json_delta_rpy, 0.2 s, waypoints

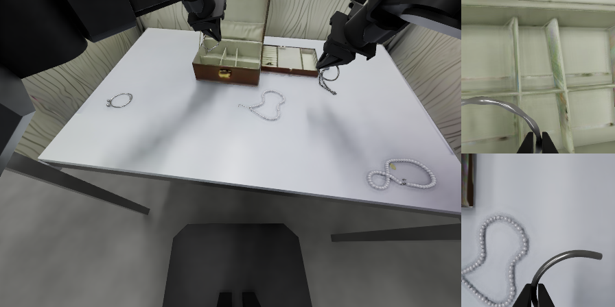R 610 -206 137, 42 19 -89, -12 -96 -26, 4. L 785 62 124, 37 -30 -88, -22 -95 23, 5. Base. Camera 218 25 361, 50 0 -86, 0 -100 0

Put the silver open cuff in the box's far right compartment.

{"right": {"position": {"x": -0.1, "y": 0.0, "z": -0.2}, "rotation": {"roll": -0.1, "pitch": 0.1, "yaw": -0.1}, "grip": 0.00}, "left": {"position": {"x": -0.2, "y": 0.1, "z": 0.1}, "grip": 0.00}, "base": {"forward": 9.5, "left": -2.0, "turn_left": 0.1}}
